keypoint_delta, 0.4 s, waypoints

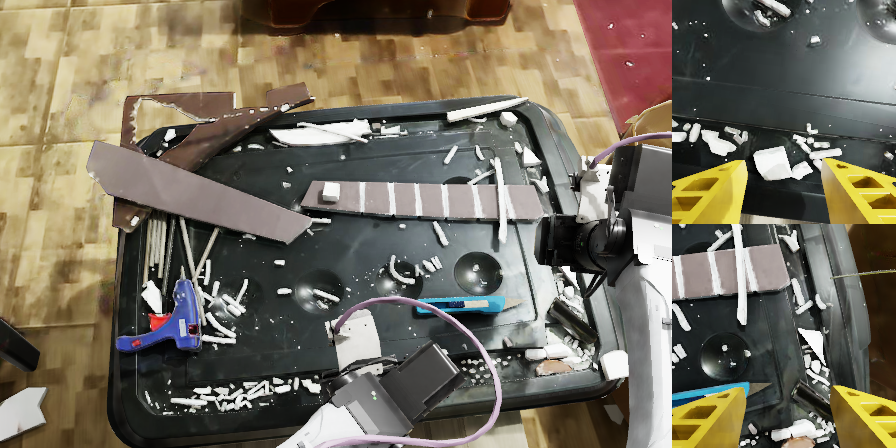R 297 719 320, 5 91 42, 99 0 -11, 51. L 15 813 170, -12 88 46, 97 0 25, 46. Camera 866, -1 90 44, 100 2 0

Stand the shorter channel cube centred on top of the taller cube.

R501499500495500501504500500 L494499497499500503491497500
